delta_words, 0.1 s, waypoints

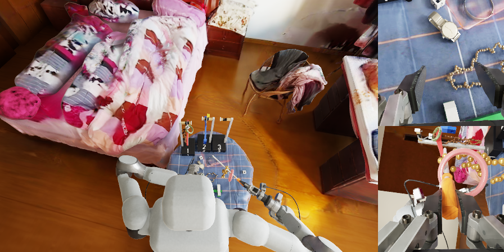R 299 1213 359, -81 -4 59, 3 99 12, 17. L 41 1345 462, 19 87 45, 97 -11 -21, 55. Camera 1442, -1 84 54, 100 1 0

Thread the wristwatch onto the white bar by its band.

R near 1 tipaway 0 close 17 L right 22 down 18 away 26 ccw 9 tipleft 3 open 1
